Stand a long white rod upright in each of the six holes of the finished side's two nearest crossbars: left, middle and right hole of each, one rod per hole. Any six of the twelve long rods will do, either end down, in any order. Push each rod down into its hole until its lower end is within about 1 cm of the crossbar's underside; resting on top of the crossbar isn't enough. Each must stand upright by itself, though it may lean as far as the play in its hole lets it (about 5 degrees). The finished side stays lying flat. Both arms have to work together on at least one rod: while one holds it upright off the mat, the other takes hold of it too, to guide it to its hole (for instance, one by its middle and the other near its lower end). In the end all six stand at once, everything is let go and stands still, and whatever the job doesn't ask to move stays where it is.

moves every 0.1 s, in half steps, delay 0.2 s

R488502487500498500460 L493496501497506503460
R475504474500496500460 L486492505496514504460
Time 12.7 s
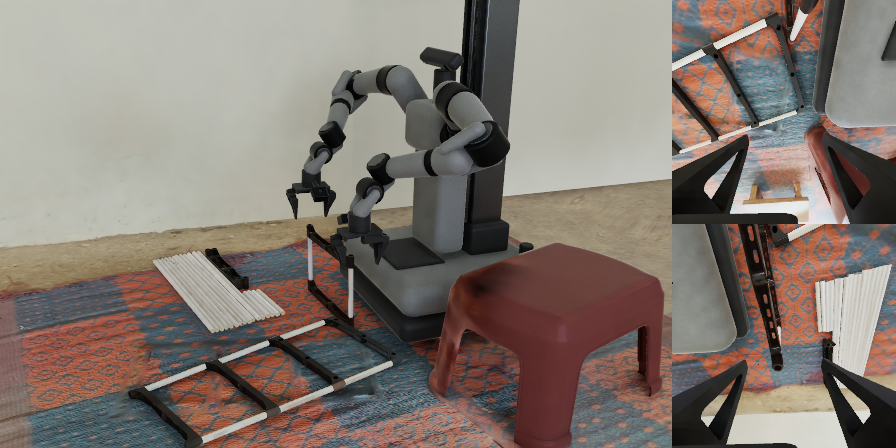C520 R480673747498600501405498468090e512586816 L515676662503600500593497535089e582587628

R440512439497492503460 L471480510490532507473
R416520411496486504460 L454472513483546511494
R410542404496484504472e437556422 L446466515480552514500e471460516
R419564411496484501489e447562421 L446466515480552514500e473456518
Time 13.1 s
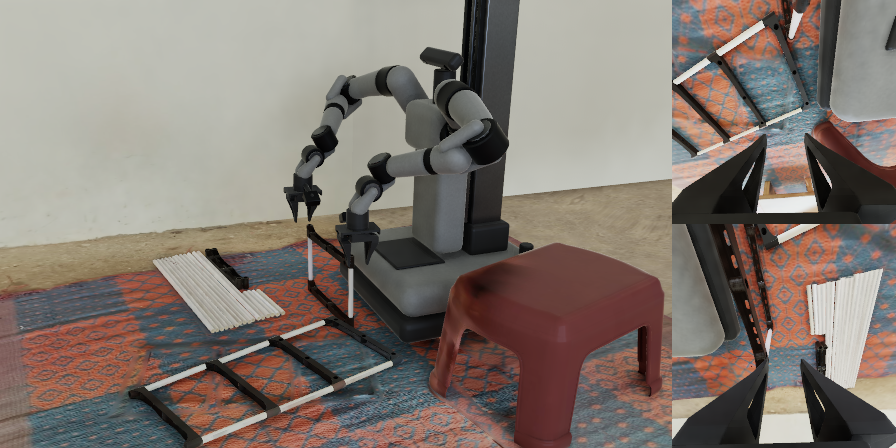C520 R471675741496600500406496465030e507591811 L512674663500600495598501521046e581585629

R427588431497484503500 L440460512480552516500
R438606446497484503500 L437458512481552518500
R453624462496486501500 L453468514481550512500
R456628470496488501500 L454470513480550511500
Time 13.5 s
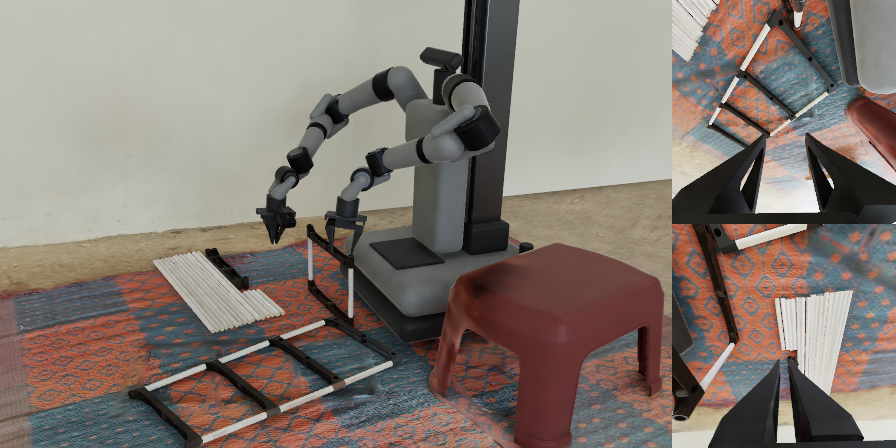C520 R453689727493600498411492455010e497603796 L502667666487598484598511484047e576579632

R470630476496490501500 L450468514478550512500
R479630478497490503500 L450466514480550514500
R499612482499494499500 L453468517481552512500e487472515
R509592486 L450468517481552515500e485472517
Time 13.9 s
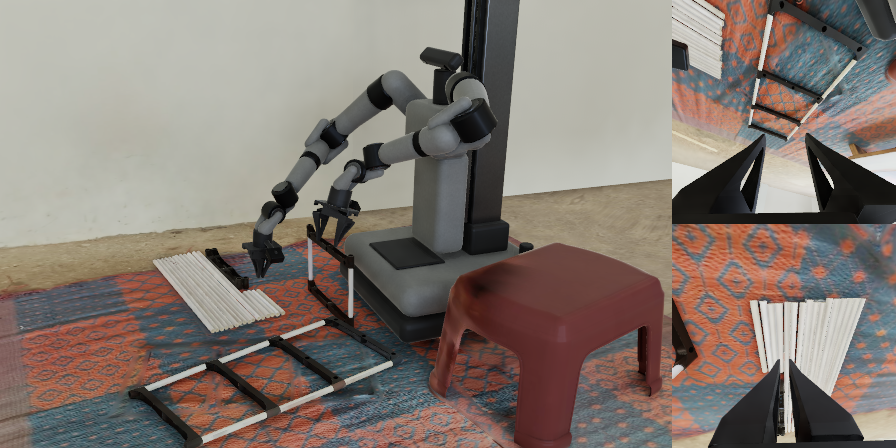C520 R443715723490599495415489449010e496619786 L493662668472594478585513449047e575575633

R506556486 L446464518481552515500
R500532489 L447464520481552515500
R496510490 L449466518481550515500
R496502493 L446464518481550515500
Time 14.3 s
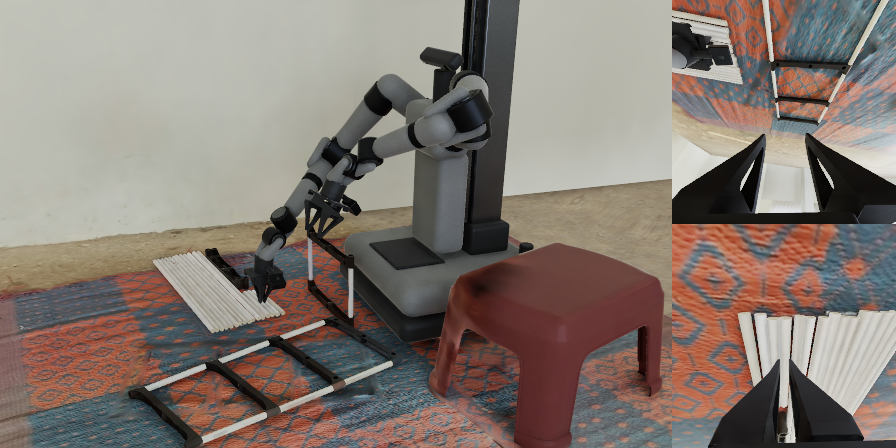C520 R444732722492600495415491447010e498629778 L484656671457588479560510421047e572571636

R497498494 L450466520484546512500
R497498497 L457470518486542511500
R497498497 L470478515491530508500
R497498497 L480484511494518505500
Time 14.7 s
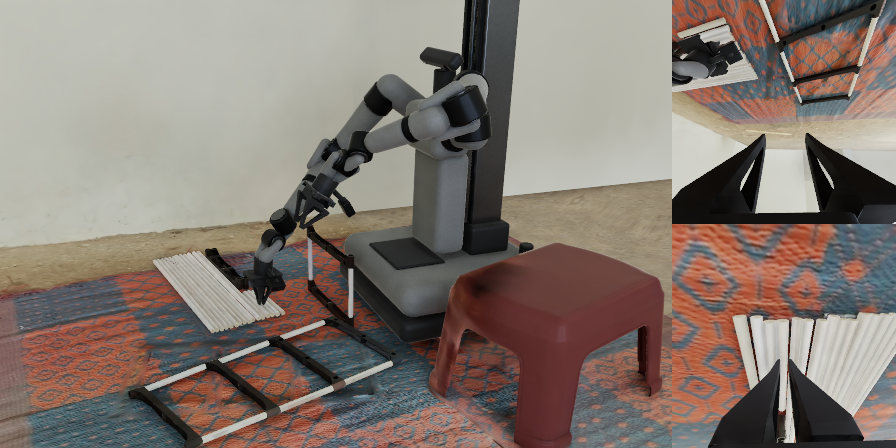C520 R444732722492600495416491447010e498630776 L475651673444581484530502405047e570568637

R499498496 L488490508497510503500
R497498497 L493492510500506503500
L494494508
L496496507
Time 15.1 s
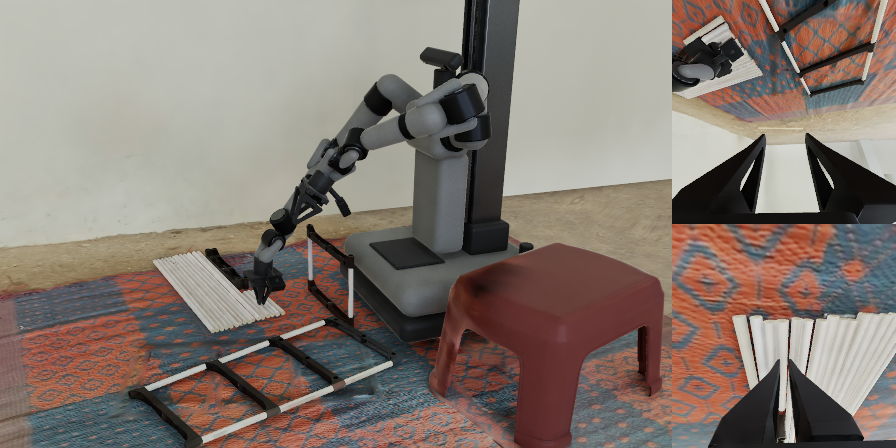C520 R444732721492600495416490447010e498630776 L472649674441579487520499402047e569568638

R497498497 L496496507
L496496507
L496496507
L497496506
L497498503
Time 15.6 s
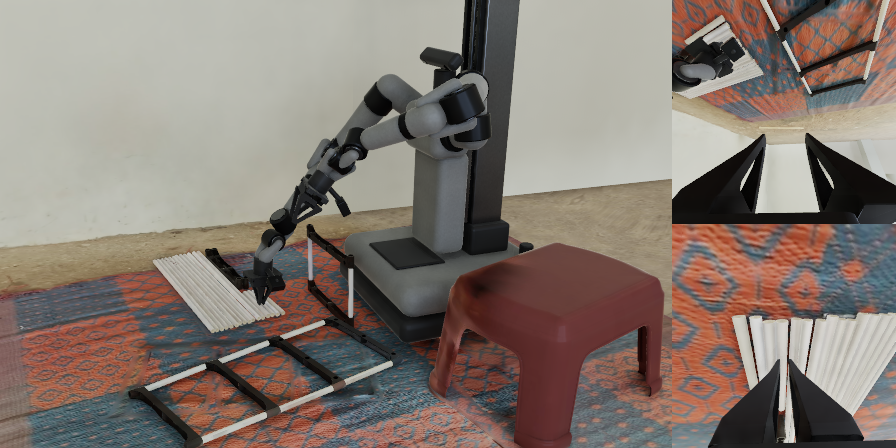C520 R443732721492600495416490447010e498630776 L472649674440579488519499402047e569567638

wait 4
R497508497
R493516496
R495516494
R503518494
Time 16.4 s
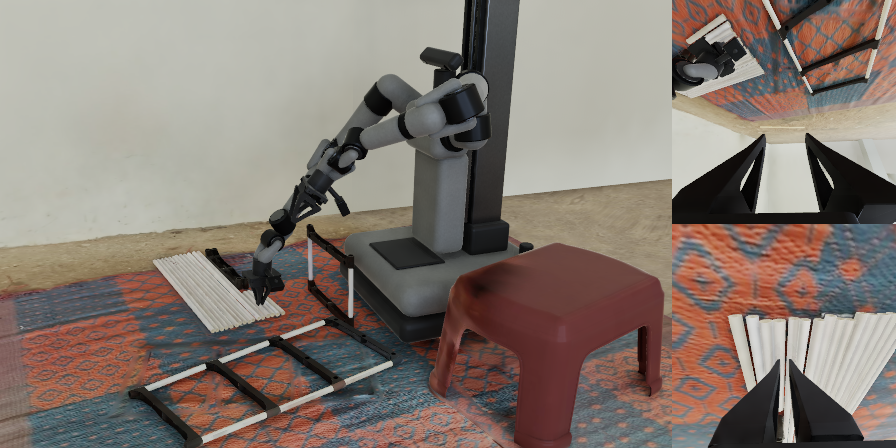C520 R442733721491599495416490447010e498631775 L472648674440579488518500402047e568567638

R504516496
R504514499
R506512500
R507512502
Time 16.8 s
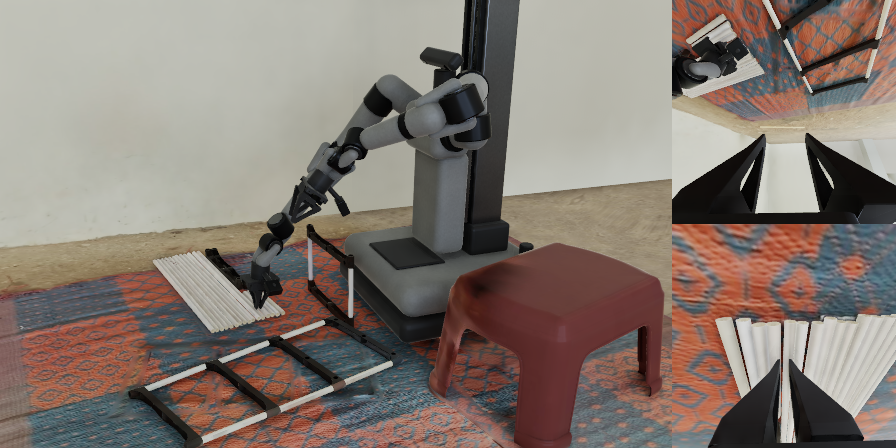C520 R441735720491599495416489447010e499632772 L472648675440579488518500402047e568567638

R510512502
R510510502
R511510503
R513514505500500497508
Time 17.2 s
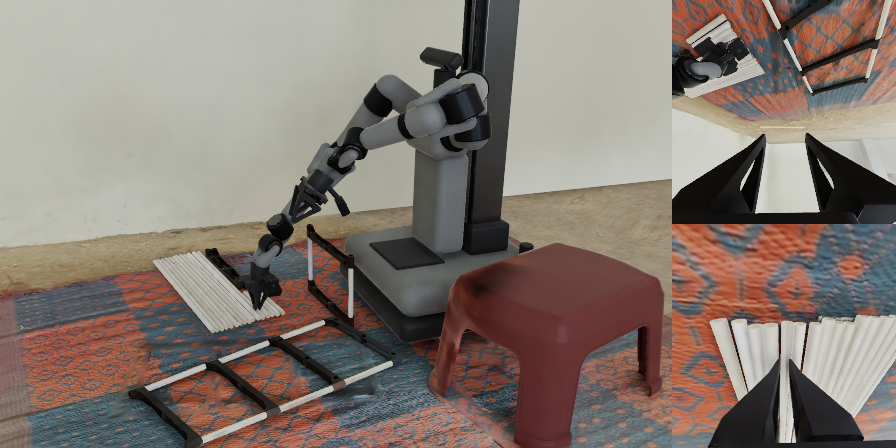C520 R441736720490599494416489447010e499632771 L472648675440579488518500402047e568567638

R515516508500500497508
R515514508
R510508505
R504502502
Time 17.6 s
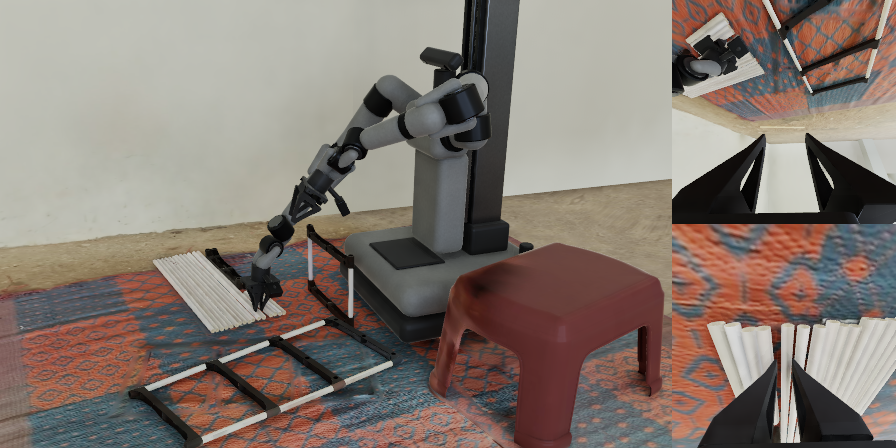C520 R442737720491599494416489447017e499633771 L472648675440579488518500402047e568567638

hold
hold
hold
hold
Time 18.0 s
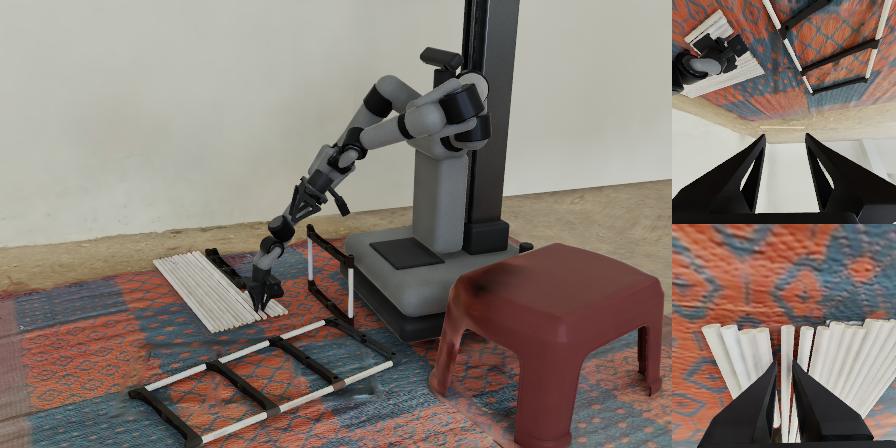C520 R442738720491599494416490447018e499633771 L472648674440579488518500402047e568567638

R503502503
hold
hold
hold
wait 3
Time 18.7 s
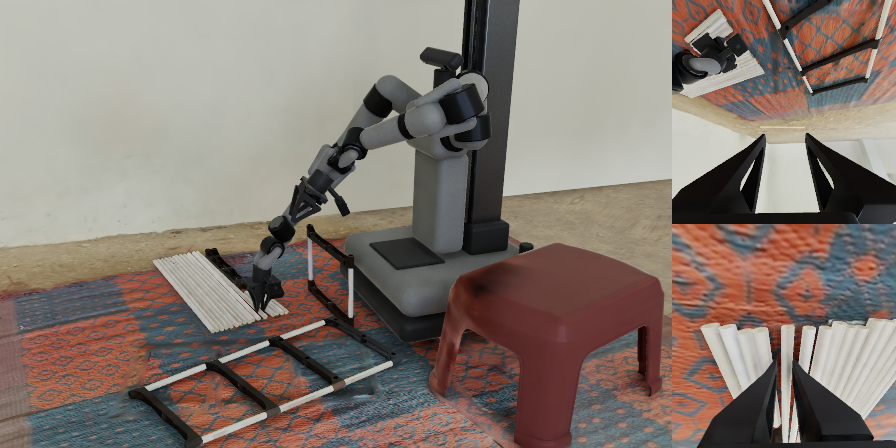C520 R442738720491599494416490447018e499633771 L472648674440579488518500402047e568567638

R499496499
R497494497
R497494497500502500482
R499496499500502500482
R499498499500500500490
R499498501501500501490
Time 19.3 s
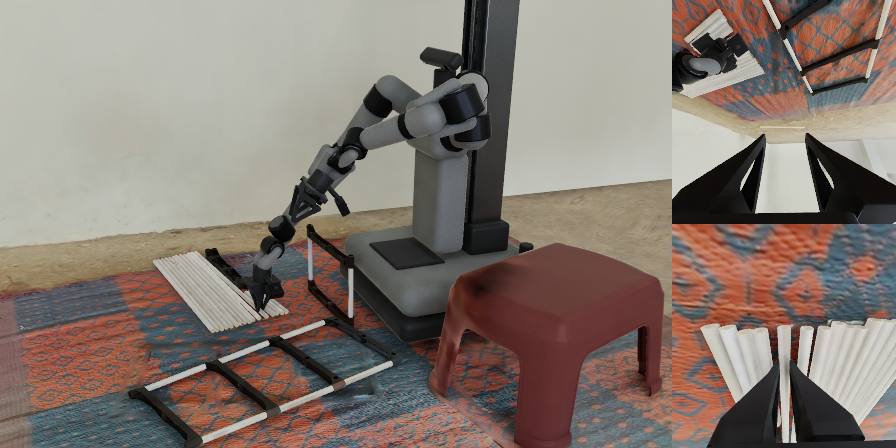C520 R442738720491599494415490448011e499633771 L472648674440579488518500402047e568567638

R499498501500500500490
hold
R497498500
R496488498
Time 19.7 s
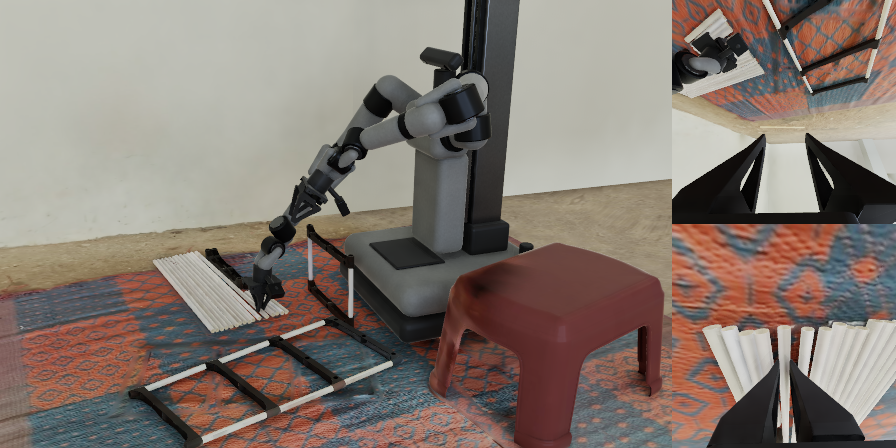C520 R443738720491599494416490448011e499633772 L472648674440579488518500402047e568567638

R496478498
R496452501
R491432505
R487412515497500500490
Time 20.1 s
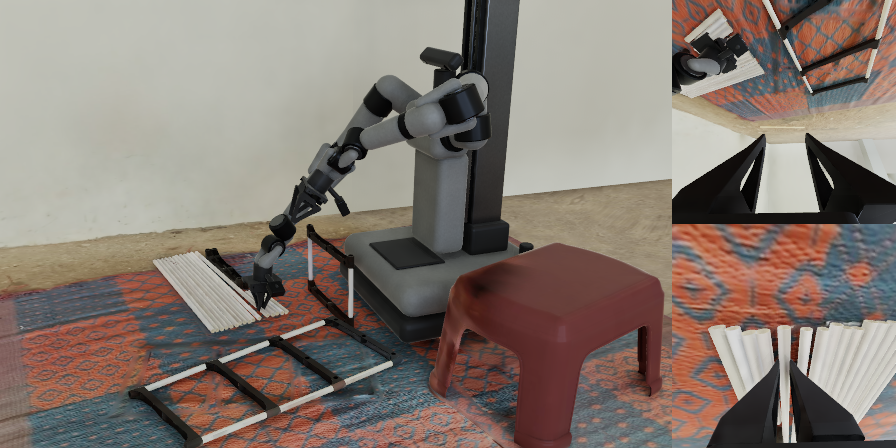C520 R444735720492599494416490447011e499632774 L472648674440579488518500402047e568567638

R489404524494502497490
R495404532492502494490
R496404534490502493490
R498430527493500496490
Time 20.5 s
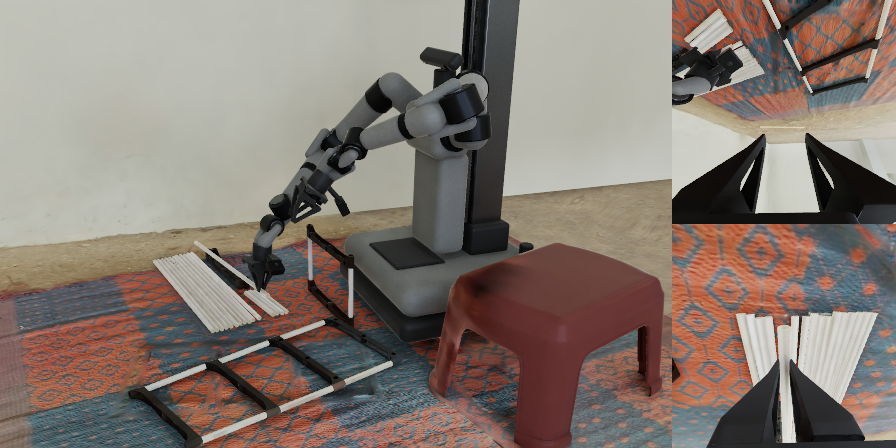C520 R444719721494599489415489448011e497623784 L472648674440579488518500402047e568567638

R494454517496500498490
R496476507
R499490499
R499496499
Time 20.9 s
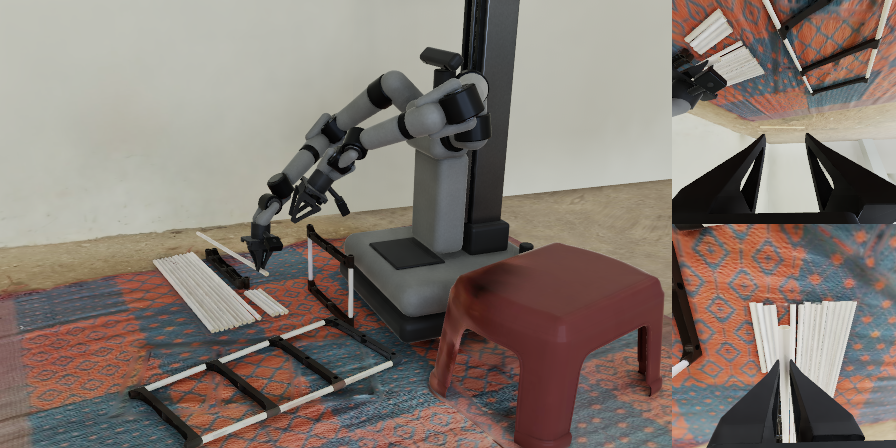C520 R444707725497599485415490449011e497615793 L472648674440579488518500402047e568567638

R497494497
R497496497
R497496497
R499496499
R497496497
R497494497
R497496497
R497496497
R497496497
R497496497
R499476493494500497490
R499458487492500497490
R498408474483506494490
R500372467476510489490
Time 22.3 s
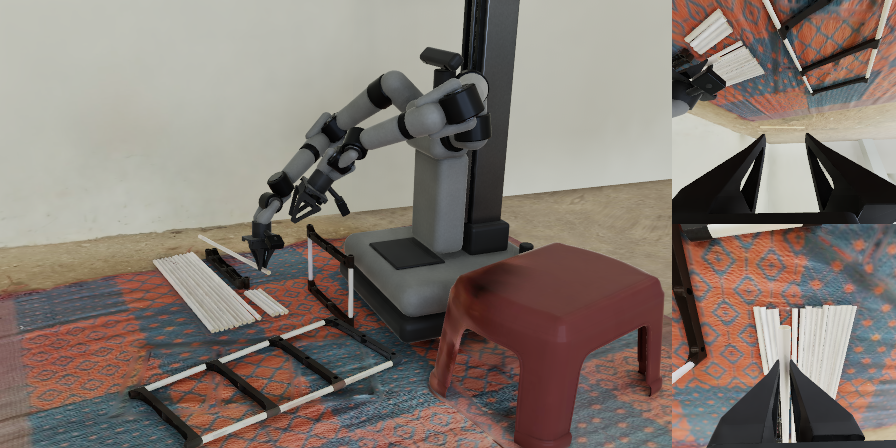C520 R445705724499598483414490449011e497614794 L472648674440579488518500402047e568567638

R495352466473516489490
R495354474475522491490
R505362473472524491490
R505362470471526492490
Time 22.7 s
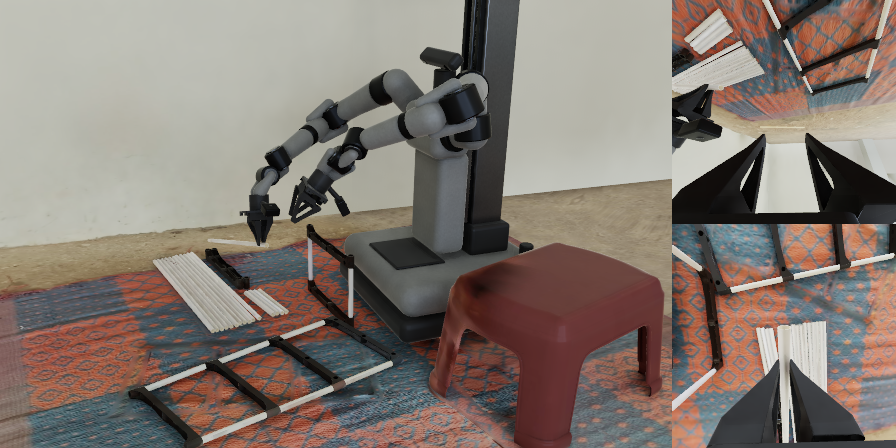C520 R446681717505594465410490458011e498605799 L472648674440579488518500402047e568567638

R501362472470526495490
R502360470469526496490
R504360469466522496490
R507364466466518496490
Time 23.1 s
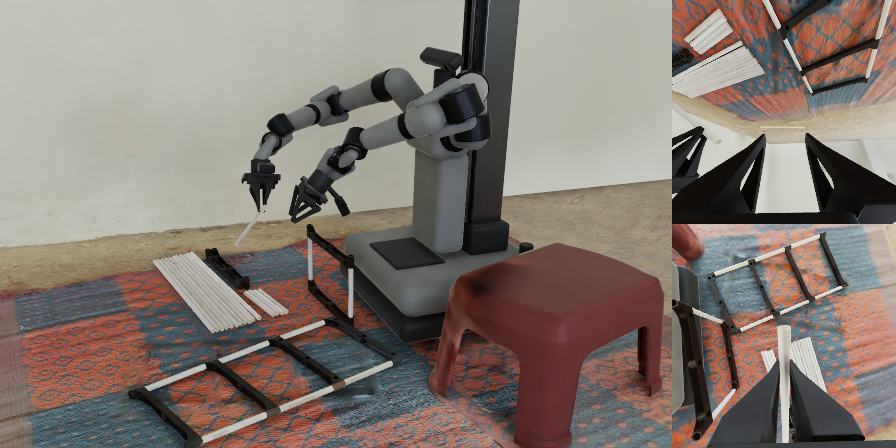C520 R448652710504583445403489477011e500597805 L472648674440579488518500402047e568567638

R505366462463514496490
R508366456461508496490
R509368451456506494490
R510370444455504493490
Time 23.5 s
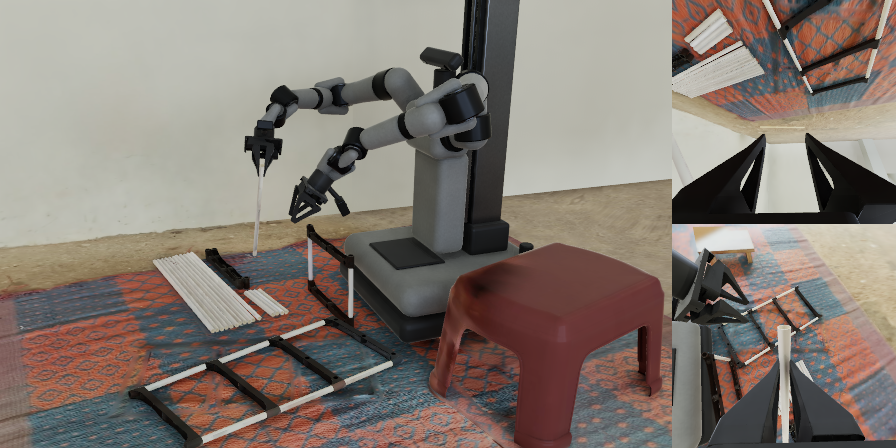C520 R450624701500566425401490492011e501592808 L472648674440579488518500402047e568567638

R510384438451502491490
R512398431447500490490
R506424439448502488490
R504436446449502487490
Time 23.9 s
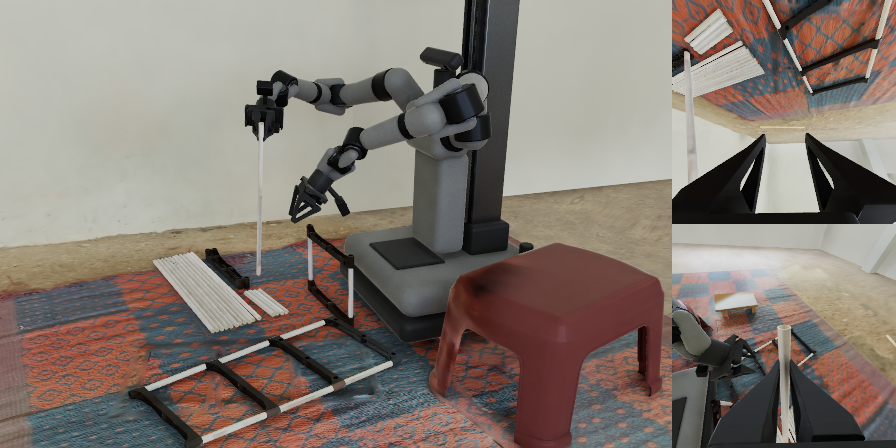C520 R452598690500537407400493497011e500594806 L472648674440579488518500402047e568567638

R503438436456502489490
R504434422465502492490
R503448436480500497490 L484500498
R507466455493498498490 L470500495
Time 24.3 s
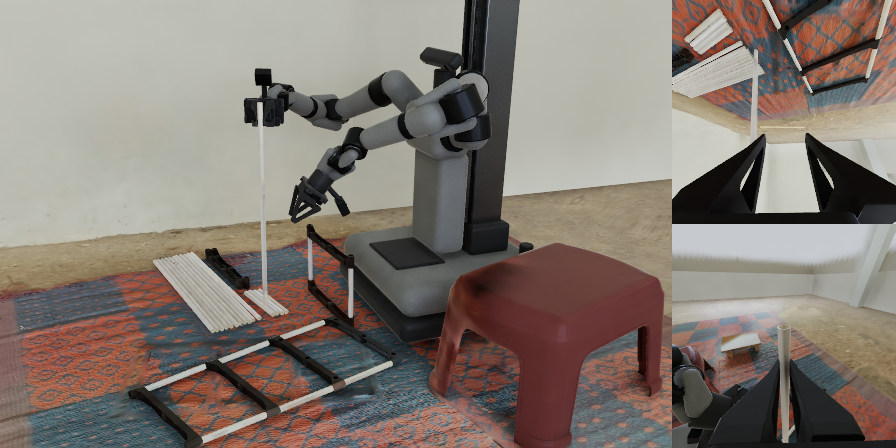C520 R453585677500506400400500500011e496604800 L472648674440579488518500402047e568568638

R498484480 L451500491
R496496493 L446506493
R496504498 L442506494
R494504500 L442506497
